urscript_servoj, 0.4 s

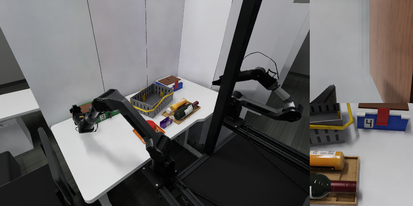R joints 8 -1 -24 2 57 -3, 119 -289 250, 88 12 -45, 13 -99 0, 100. L joints 25 136 -77 36 -52 69, 571 472 107, 99 -3 -16, -16 1 -99, 54. Camera -306 599 662, 64 -55 -54, -65 -76 0
servoj([0.1311, -0.0099, -0.4255, 0.0301, 0.9901, -0.0441]) # right
rq_move(0) # right
servoj([0.4397, 2.3667, -1.3467, 0.6260, -0.8994, 1.2122]) # left
rq_move(116) # left

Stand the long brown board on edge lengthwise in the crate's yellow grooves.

servoj([0.4287, 2.3806, -1.3574, 0.6174, -0.8840, 1.2001]) # left
rq_move(113) # left
